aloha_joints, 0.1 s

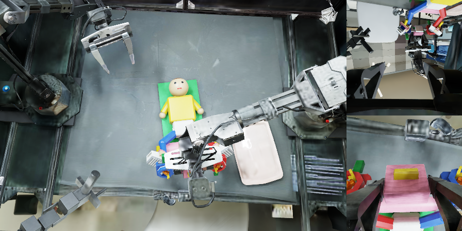R joints 21 24 -15 18 76 -81, -237 -38 138, -31 -5 -95, -16 99 0, 53. L joints 54 4 37 -68 106 135, 53 194 216, -89 -45 -8, 45 -89 -1, 70. Camera -292 25 909, 28 0 -96, 5 -100 1
[0.948, 0.065, 0.652, -1.183, 1.842, 2.361, 0.99, 0.358, 0.427, -0.263, 0.322, 1.331, -1.420, 0.76]

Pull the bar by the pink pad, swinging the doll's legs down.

[0.948, 0.065, 0.652, -1.183, 1.842, 2.361, 1.00, 0.364, 0.435, -0.265, 0.314, 1.326, -1.412, 0.18]
